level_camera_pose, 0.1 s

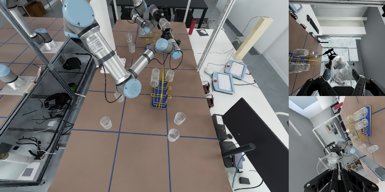R 169 535 1053, -22 -4 97, -49 87 -7, 6. L 169 507 1125, 25 0 -97, 0 -100 0, 88. Camera 1004, 1 82 57, 100 -1 0
R542634513478496597451587493006 L542627531525500403500400500088

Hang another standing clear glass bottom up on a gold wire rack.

R542634514478496597451587493005 L542627531525500403500400500048
